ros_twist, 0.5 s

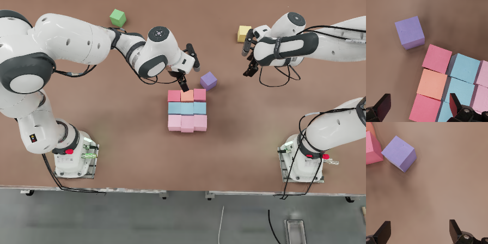R 356 -279 139, 6 26 -96, 96 -27 -1, 85. L 264 20 149, 4 -23 -97, -95 -32 4, 86. Camera -311 4 1156, 35 1 -94, 2 -100 -1

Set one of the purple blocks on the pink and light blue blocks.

right_twist: {linear: {x: 0.134, y: -0.146, z: 0.002}, angular: {x: -0.13, y: 0.05, z: -0.26}}
right_gripper: {position: 0.086}
left_twist: {linear: {x: 0.082, y: -0.146, z: -0.003}, angular: {x: 0.25, y: 0.10, z: 0.39}}
left_gripper: {position: 0.086}
